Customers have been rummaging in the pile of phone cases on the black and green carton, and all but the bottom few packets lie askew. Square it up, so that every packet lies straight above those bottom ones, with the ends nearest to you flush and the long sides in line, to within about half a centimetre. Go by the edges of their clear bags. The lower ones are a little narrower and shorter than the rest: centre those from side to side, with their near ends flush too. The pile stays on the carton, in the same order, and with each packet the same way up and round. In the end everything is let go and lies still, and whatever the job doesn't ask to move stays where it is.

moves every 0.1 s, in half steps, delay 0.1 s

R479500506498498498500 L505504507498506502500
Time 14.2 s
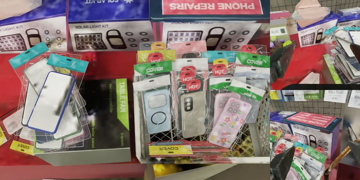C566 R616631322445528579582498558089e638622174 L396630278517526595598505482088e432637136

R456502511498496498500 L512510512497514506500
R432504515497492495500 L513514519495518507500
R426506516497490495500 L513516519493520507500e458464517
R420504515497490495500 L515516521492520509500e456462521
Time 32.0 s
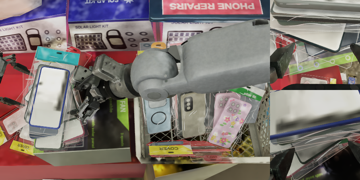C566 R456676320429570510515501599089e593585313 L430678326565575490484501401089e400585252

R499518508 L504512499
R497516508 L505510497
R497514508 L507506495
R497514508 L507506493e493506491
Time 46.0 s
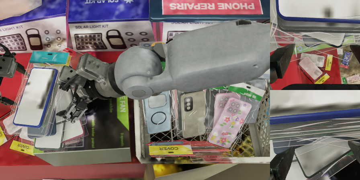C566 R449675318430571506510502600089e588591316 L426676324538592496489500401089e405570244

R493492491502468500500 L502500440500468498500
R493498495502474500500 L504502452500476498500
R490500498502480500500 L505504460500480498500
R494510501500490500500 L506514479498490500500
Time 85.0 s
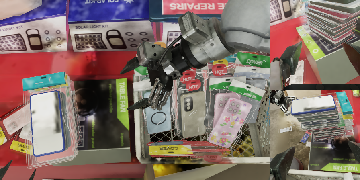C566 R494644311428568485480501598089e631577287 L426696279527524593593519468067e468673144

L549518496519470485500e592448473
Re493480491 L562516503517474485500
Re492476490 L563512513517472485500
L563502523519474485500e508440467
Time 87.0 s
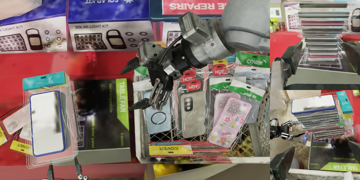C566 R494644311428568485480501598089e629571284 L450699286479494598598501521066e482658135

L506502501
L504502501
hold
hold
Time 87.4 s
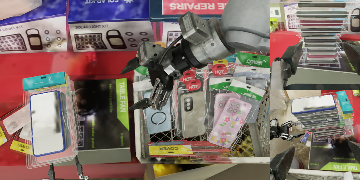C566 R494644311428568485480501598089e629571284 L451699286480494598598501520066e482658135

hold
L496498522
L490498543
L489494551e440544520
L490494545e424538517
L501498527
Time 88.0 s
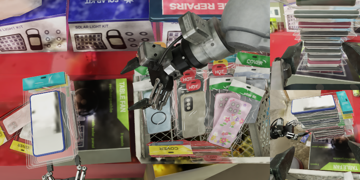C566 R494644311428568485480501598089e629571284 L449699292479494598598501521066e477663137

L503500509
L504500487
L507500473
L509502463e457464478
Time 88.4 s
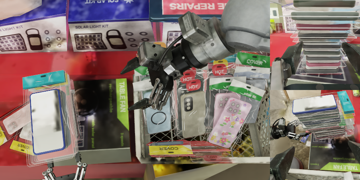C566 R494644311428568485480501598089e629571284 L449699294480493598598501520066e471664138

L507500463e447462481
L510492475494504499500
L507482485489502496500
L498476512492500499500
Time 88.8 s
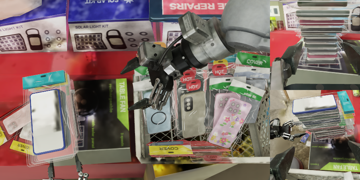C566 R494644311428568485480501598089e629571284 L450699288480495598598501520066e465658134

L494480533e467520513
L491486541e462536522
L497490540
L497490526
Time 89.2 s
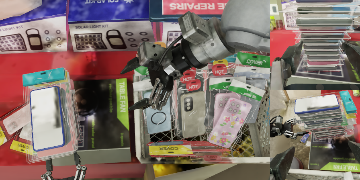C566 R494644311428568485480501598089e629571284 L449697293480500598598501520066e460659135

L498492510
L505486485502500498500
L507476469e489458480
L501480492502500500500e485484493
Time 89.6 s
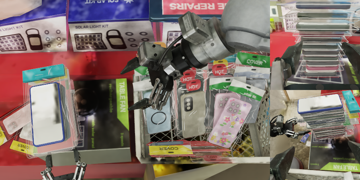C566 R494644311428568485480501598089e629571284 L449695293480498598598500520066e459660136

L497486526
L496490526
L498492510
L506496479
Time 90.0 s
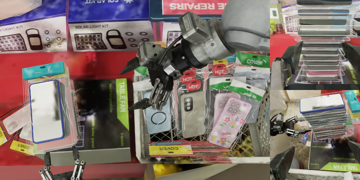C566 R494644311428568485480501598089e629571284 L449693295480498598598501520066e457660136

L510496457
L507490463
L502480478
L499478506502500500500
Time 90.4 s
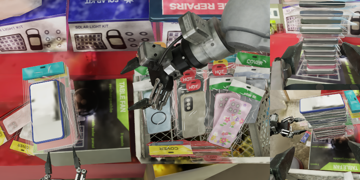C566 R494644311428568485480501598089e629571284 L450692290480498598598500520066e458654133

L496486526
L492490535
L494490532
L498492522
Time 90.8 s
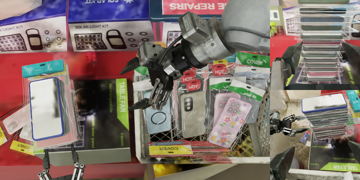C566 R494644311428568485480501598089e629571284 L449690293480497598598501520066e457656134

L500494510
L502496502
L505486485502500500500
L507476469
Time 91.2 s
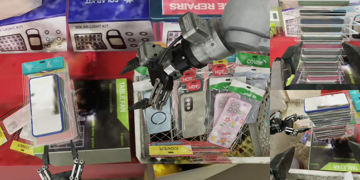C566 R494644311428568485480501598089e629571284 L449689295480497598598501520066e457658136

L504484476
L501494492
hold
hold
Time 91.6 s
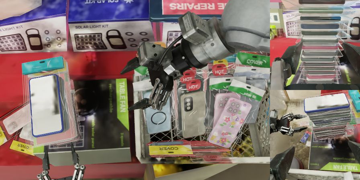C566 R494644311428568485480501598089e629571284 L450686291480496598598501520066e457654134

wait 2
L495494515
L492492533
L495490528504500501500
L500492510
L505490485
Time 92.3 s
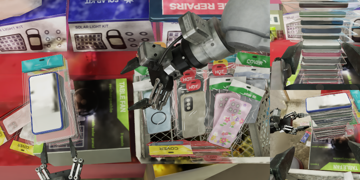C566 R494644311428568485480501598089e629571284 L449685295480495598598501520066e457658135

L507482469
L501482492
L496488526502502500500
L496490526
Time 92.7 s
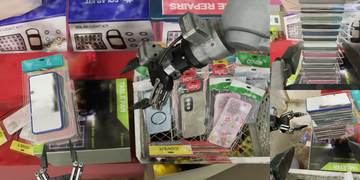C566 R494644311428568485480501598089e629571284 L449683292480496598598500520066e457654133

L498496510
L503492484
L508482467
L503482492
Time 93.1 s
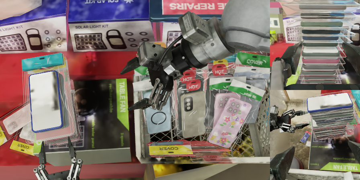C566 R494644311428568485480501598089e629571284 L449681294480494598598500520066e456656134

L496488526
L496488526
L500490510
L505486485504500501500
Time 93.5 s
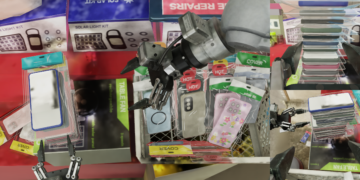C566 R494644311428568485480501598089e629571284 L449678295480494598598501520066e456656134

L508478467
L501486492
L494488525
L494488523
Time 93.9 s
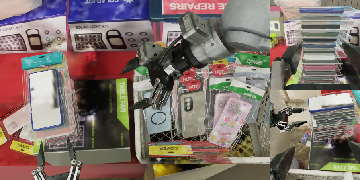C566 R494644311428568485480501598089e629571284 L449676293480493598598501520066e456652133

L501490508
L505488485
L508478467502500500500
L501482492
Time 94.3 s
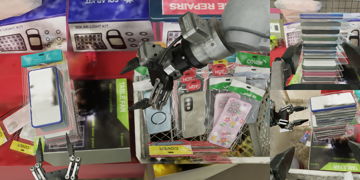C566 R494644311428568485480501598089e629571284 L449674294480492598598500520066e456653133

L494492525
L494490523
L501492508
L505488485502500500500
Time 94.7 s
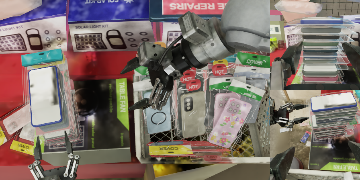C566 R494644311428568485480501598089e629571284 L449671295480492598598501520066e456653133

L508478467
L502482490
L494490523500500500500
L494490523
